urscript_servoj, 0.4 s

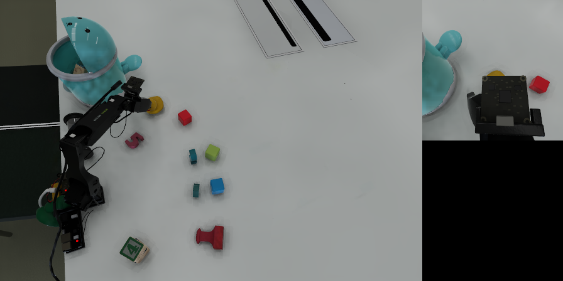R joints -49 21 -5 34 1, 137 167 61, 42 48 -77, 76 -65 1, 40. Camera 148 -200 523, 21 43 -88, 94 -34 6
servoj([-0.8485, 0.3727, -0.0885, 0.5916, 0.0129])
rq_move(121)

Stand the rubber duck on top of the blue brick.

servoj([-0.8215, 0.4322, -0.1413, 0.6041, 0.0126])
rq_move(118)
